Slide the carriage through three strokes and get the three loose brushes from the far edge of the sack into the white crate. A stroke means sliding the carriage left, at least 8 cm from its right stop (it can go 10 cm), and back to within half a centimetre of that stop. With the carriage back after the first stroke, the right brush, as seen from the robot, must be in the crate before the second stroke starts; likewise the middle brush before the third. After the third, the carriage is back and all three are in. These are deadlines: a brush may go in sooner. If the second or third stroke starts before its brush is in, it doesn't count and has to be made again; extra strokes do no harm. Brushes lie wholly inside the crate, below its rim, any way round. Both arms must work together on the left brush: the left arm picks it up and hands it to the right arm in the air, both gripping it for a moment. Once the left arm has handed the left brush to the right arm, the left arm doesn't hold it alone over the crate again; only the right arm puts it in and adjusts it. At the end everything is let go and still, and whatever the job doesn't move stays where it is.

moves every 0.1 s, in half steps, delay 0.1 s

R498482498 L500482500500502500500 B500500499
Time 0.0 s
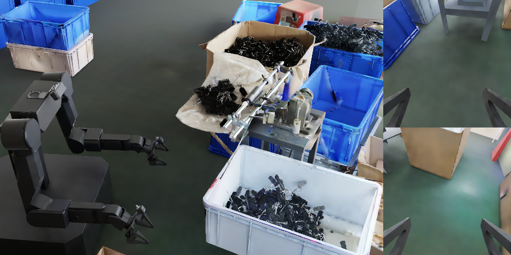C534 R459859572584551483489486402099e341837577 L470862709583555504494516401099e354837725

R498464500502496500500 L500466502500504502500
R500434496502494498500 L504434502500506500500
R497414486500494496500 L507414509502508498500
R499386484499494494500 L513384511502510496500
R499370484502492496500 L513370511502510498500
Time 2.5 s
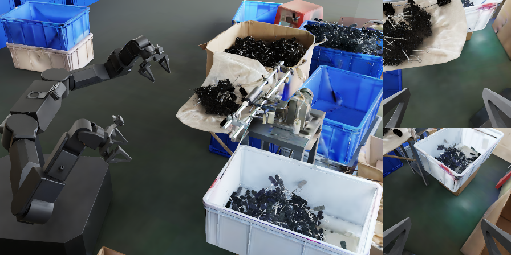C534 R447730557576562519525498403099e362755516 L468733700553573456433504426099e402746771

R500410482502496504500e484400496 L518402520499502506500e484388496
R498422476500500502500 L518416520498498504500
R500444476500502504500 L516442521498498504500
R501456490502498504500 L511454509496500504500
R503478494 L513476505
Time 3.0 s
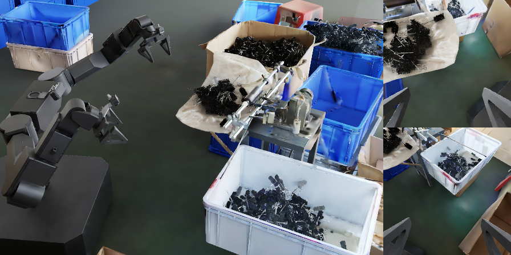C534 R445712554574564522529500404099e360737515 L469714702548574453429501430099e400726770

R504494496 L508488499e497480494
R504504500 L506500501
R504504500 L507500505
R504504500 L507496505
R504504500 L507496505
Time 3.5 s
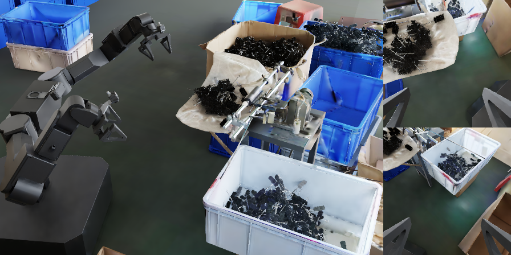C534 R446711554574564522529500404099e359735516 L470713702547575453429501430099e400723769

L504496504
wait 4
B504503501
B508506501
B512508502
B515511502
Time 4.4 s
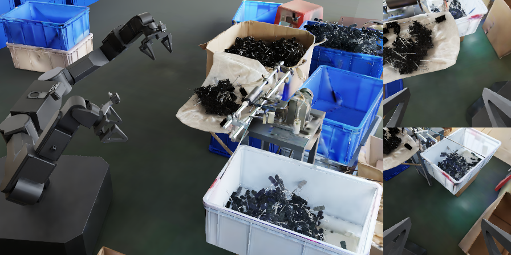C534 R447711554573564522529500404099e361735516 L471712703548574453429501429099e401723770

B517512502
B517512502
B517512503
B517512503
B517512502
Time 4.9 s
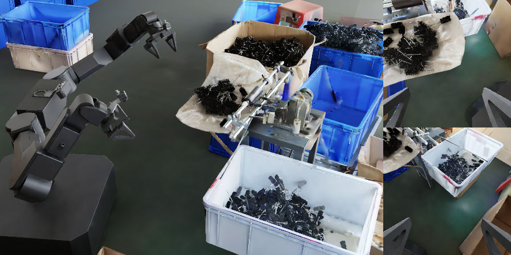C534 R453711558573564523530500404099e366735520 L477712707548574454430501429099e405722773

B517512502
B517512502
B518512503
B518512503
B518512503
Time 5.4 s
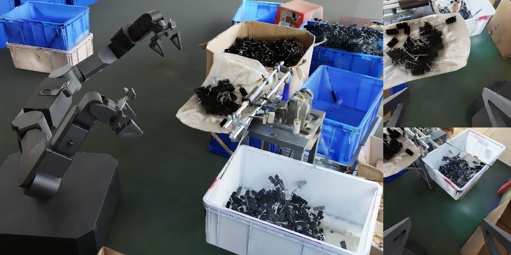C534 R459711562573564523530500405099e373735523 L482712711548574454430501428099e410722777

B517512503
B517512502
B517512502
B517512502
B517512503
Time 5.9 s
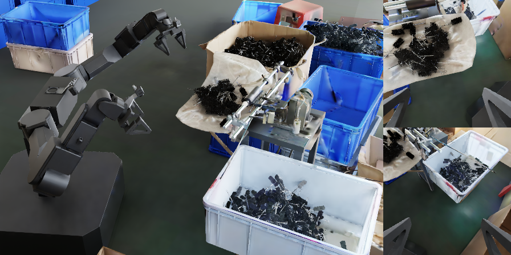C534 R465711566573564523531500405099e379735526 L487712715549574454431501428099e415722780

B517512503
B517512503
B517512502
B517513502
B517513502
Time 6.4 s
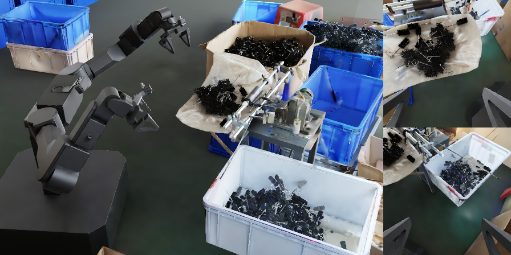C534 R471711570573564524531500405099e386735530 L492712719549574454431501428099e420722784

B517513503
B517512503
B518512503
B518512503
B517512502
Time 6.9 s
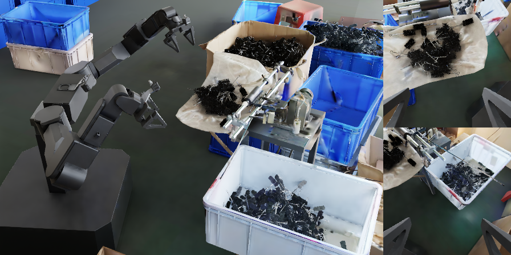C534 R478711574573564524532500405099e392735534 L498712723549574455432501427099e425722788

B517512502
B517512502
B517512503
B517512503
B517512502
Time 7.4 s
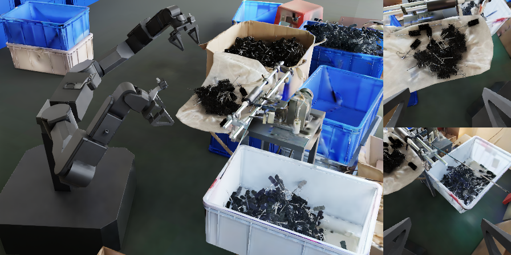C534 R484711578572564525532500405099e398735537 L503712728550574455432501427099e430722792

B517512502
B517512503
B518512503
B518512503
B518512502
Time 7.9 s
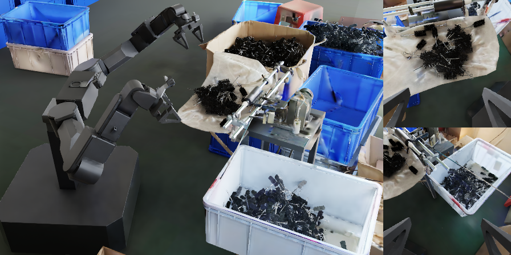C534 R490711582572564525533500406099e405735541 L508712732550574455432501426099e434722796

B517512502
B517512502
B517512503
B517512503
B517512503
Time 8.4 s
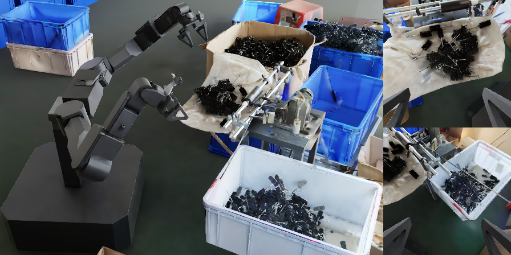C534 R496711586572564526534500406099e411735545 L513712736550574456433501426099e439722799

B517512503
B517512502
B517512502
B517512502
B517512503
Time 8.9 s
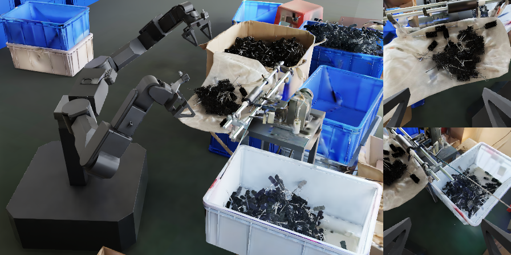C534 R502711591572564526534500406099e417735548 L518712740550574456433501425099e444722803

B517512503
B518512502
B518512502
B518512502
B517512503
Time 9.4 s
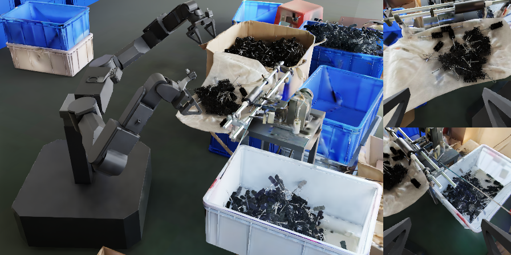C534 R508711595572564527535500406099e424735552 L523712745551574456434501425099e449722807

B517512503
B517512503
B517512503
B517512502
B517512502
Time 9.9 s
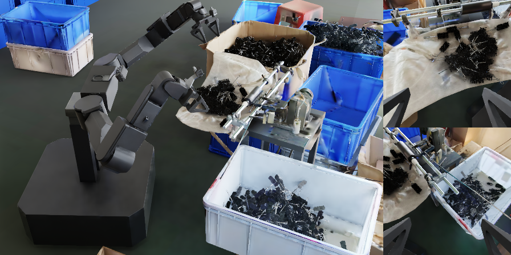C534 R514711599572564527535500406099e430735556 L528712749551574457434501425099e453722811

B517512502
B517512503
B517512503
B518512502
B518512502
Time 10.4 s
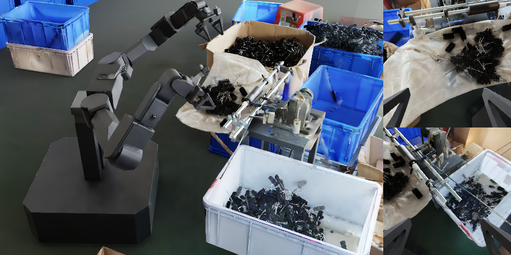C534 R520711604571564528536500407099e436735560 L533712754551574457435501424099e458722815

B518512503
B517513503
B517513503
B517512502
B517512502
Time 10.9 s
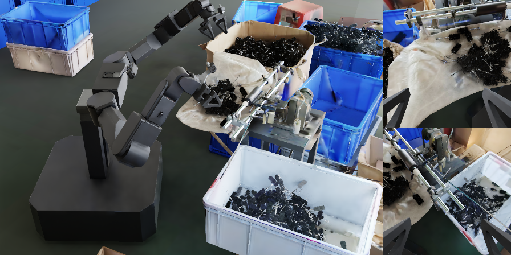C534 R526711608571564528537500407099e443735564 L538712758551574457435501424099e462722819

B517512502
B517512503
B517512503
B517512503
B518512503
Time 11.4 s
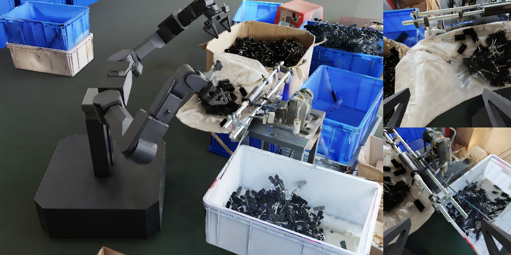C534 R532711613571564528537500407099e449735568 L543712763552574458436501423099e467722823

B518512502
B518512502
B517512502
B517512503
B513509502
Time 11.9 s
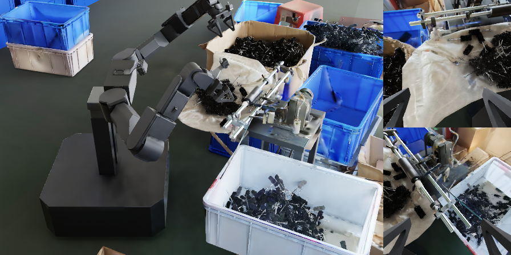C534 R537711617571564529538500407099e454735571 L548712767552574458436501423099e471722827

B509507501
B505504501
hold
hold
hold
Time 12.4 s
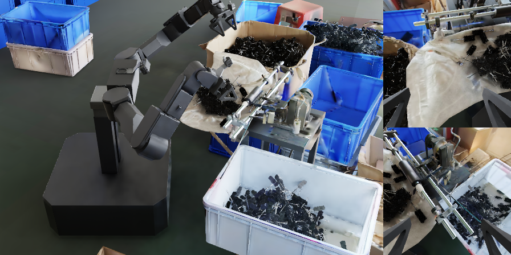C534 R540711619571564529538500407099e457734573 L550712769552574458436501423099e473722829

hold
R498502504498498502460
R498504508496496504460
R496512516488490508460
R496520522484486510477
R496526526480486514493
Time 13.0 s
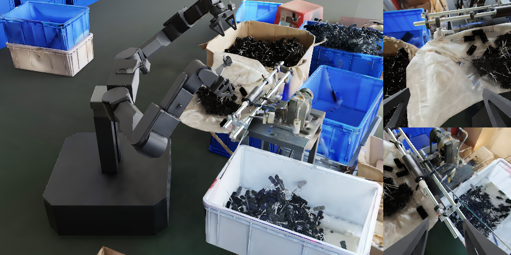C534 R539713623566569529545495411041e456729574 L550712769552574458436501423099e473722829

R494530532476482516500e490440512
R496528530474482516500
R496528532474484516500
R498532540474482518500
R494530540474480518500
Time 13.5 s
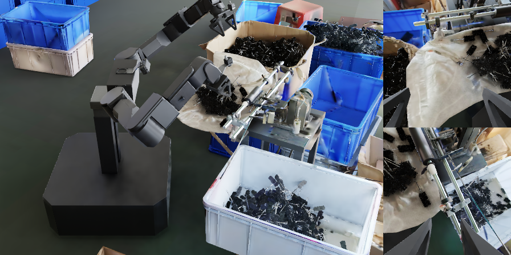C534 R537721631550583523561484422041e455716578 L550712769552574458436501423099e473722829

R496528536474482516500
R498528534474482516500
R496530534474480518500e512434546
R496530534474482518500
R498536532474484516500
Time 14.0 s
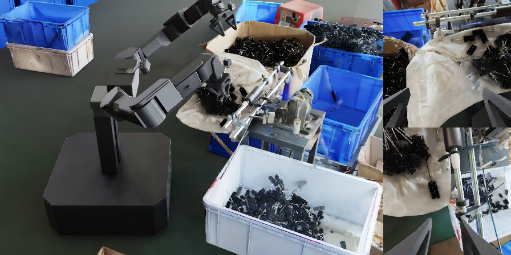C534 R535728640534594510577479440041e459702587 L550712769552574458436501423099e473722829

R498544536474482516500
R500556532474482516500e530460550
R500560530478482514500
R498552520484488512500
R500548512490492508500
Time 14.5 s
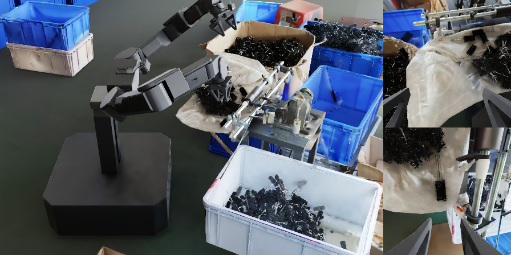C534 R535738647523597497586478455041e465694597 L550712769552574458436501423099e473722829

R502554508492494508500e516494518
R500552506492494506500e514492516
R498540504492496504500
R498526506494496502500
R498526504494496502500
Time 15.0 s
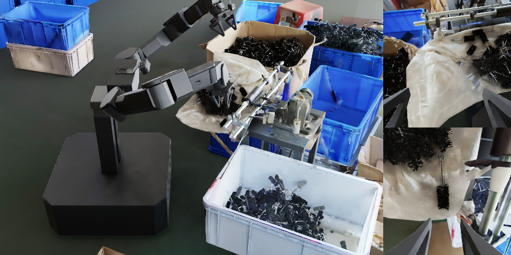C534 R536746648521598495588479457041e468693599 L550712769552574458436501423099e473722829

R496526504496496504500
R496528504496496504500
R498528502
R498532502
R496530502
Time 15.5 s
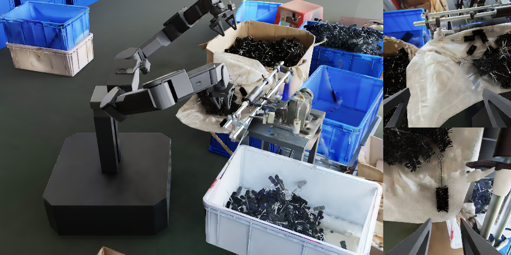C534 R537749648521598494588478458041e469694599 L550712769552574458436501423099e473722829

R494524502
R496518502
R496516500
R496516500
R496512502
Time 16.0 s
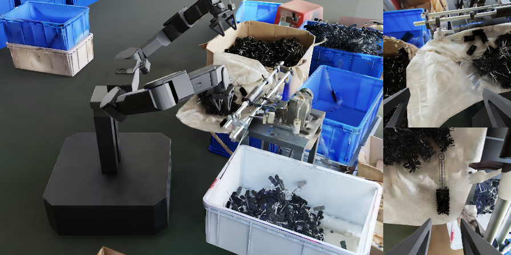C534 R537751648520598493589479459041e469695600 L550712769552574458436501423099e473722829

R498506500
hold
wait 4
R500508500
R502516498
R502538498
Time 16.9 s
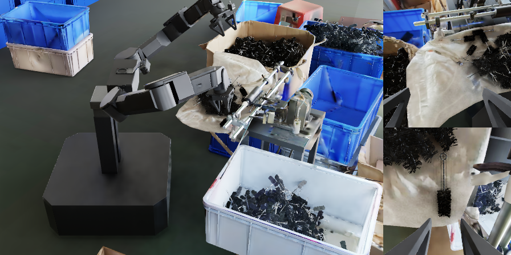C534 R537753648520598493589479460041e471696599 L550712769552574458436501423099e473722829

R502552496500502502500
R500556494
R502552492e516538480
R504536492e512536480
R500524500
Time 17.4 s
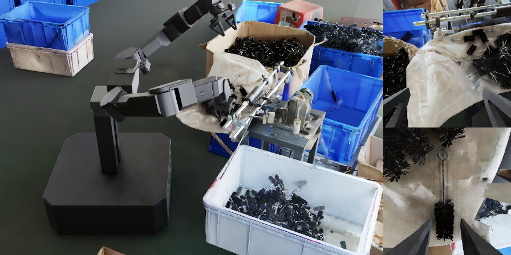C534 R538767647518598492589480459041e474700598 L550712769552574458436501423099e473722829

R504504502504500496492
R502506502502500498492
R502508498502502500489
R504510498502502500493
R504512496502502502495
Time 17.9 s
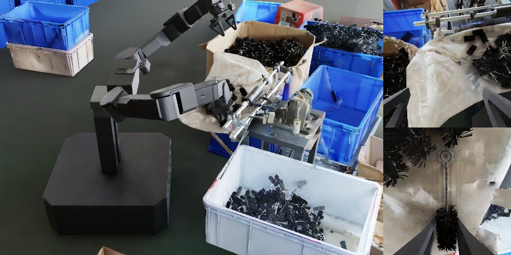C534 R538768648520598493589479459026e475703597 L550712769552574458436501423099e473722829

R504512494
R504512494
R504514494e506518492
R502514494500502502476e506518492
R502512494502502502476
R500500492500504502482
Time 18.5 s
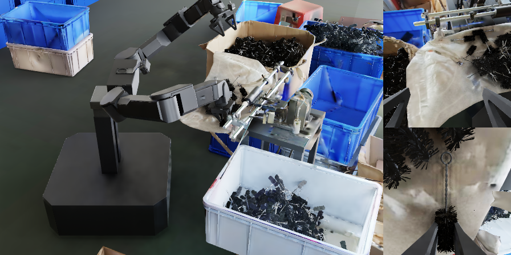C534 R538768648520598493589479460019e475704596 L550712769552574458436501423099e473722829

R498488492500504502482
R494468496502504502482
R494448500
R494420504
R494400506504502494490
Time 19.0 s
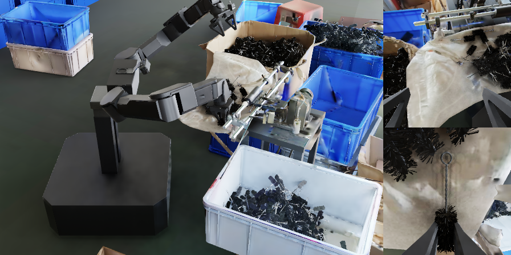C534 R535763648515598491590482459019e474702597 L550712769552574458436501423099e473722829

R502412506504502492490
R504434506504502492490e476462514
R504462506e486470514
R506474500
R506486500
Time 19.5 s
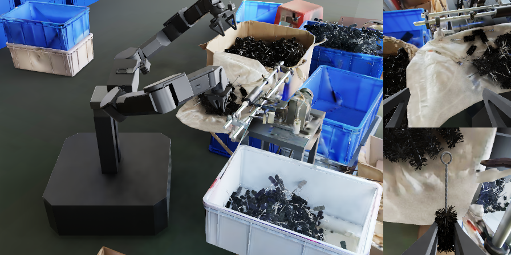C534 R534752648519598492589479459019e469696598 L550712769552574458436501423099e473722829

R506488500
R506488500
R504490500
R502492502
R500492502
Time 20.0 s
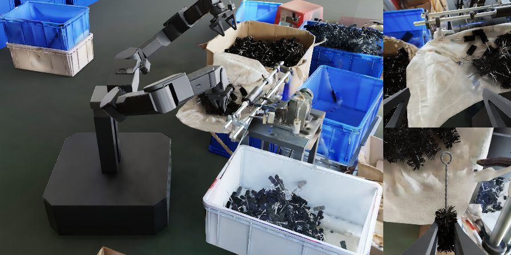C534 R535751648519598492589480458019e469696598 L550712769552574458436501423099e473722829

R500496500
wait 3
R494500490498500498490
R488500480498500496490
R472502458496500492490
R458508438494502488490
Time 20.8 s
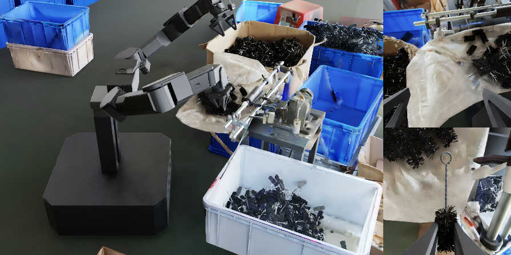C534 R534749645523597491587476458019e466697595 L550712769552574458436501423099e473722829

R460510452496500492490
R458510458496498492490
R458510450492498488490
R454510450496500490490
R456514446496500490490
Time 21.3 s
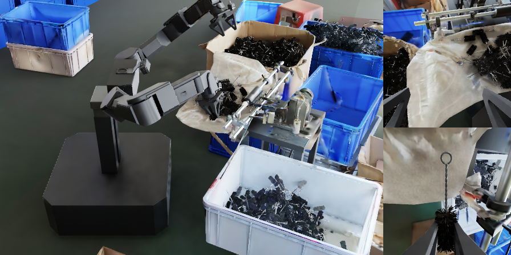C534 R525750631532594488583466456019e453703584 L550712770552574458437501423099e473722829

R458514444492498488490
R458514448496500490490
R464520446496500490490
R468524442492500488490
R468526442494502488490
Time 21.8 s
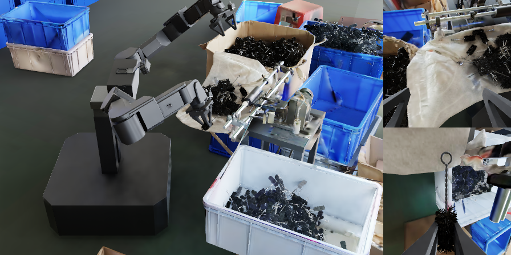C534 R518753616542589482579455458019e439716574 L550712770552574458437501423099e473722829

R476534446496500488490e450578468
R486540446494500486490e456576472
R488546444496502488490
R488530470
R504528474500500496490
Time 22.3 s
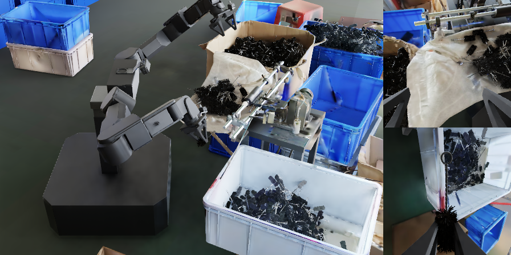C534 R515761601550584477572445457019e429730568 L550712770552574458437501423099e473722829

R522538466496496492490
R522552448496502494490
R508542458500506502490
R518540466500504504490
R538540464
